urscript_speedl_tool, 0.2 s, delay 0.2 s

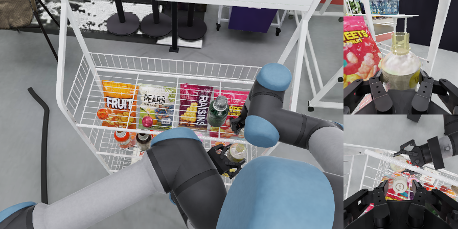R 241 779 363, 0 100 -1, -97 0 -23, 48. L 253 977 344, 80 30 53, 55 -1 -83, 62. Camera 1071, -1 88 47, 100 1 0

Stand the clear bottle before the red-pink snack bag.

speedl(in_tool([-0.001, 0.003, -0.038, 0.00, 0.00, 0.00]), a=5) # right
rq_move(110) # right
speedl(in_tool([-0.038, -0.015, 0.038, 0.04, -0.03, 0.00]), a=5) # left
rq_move(187) # left
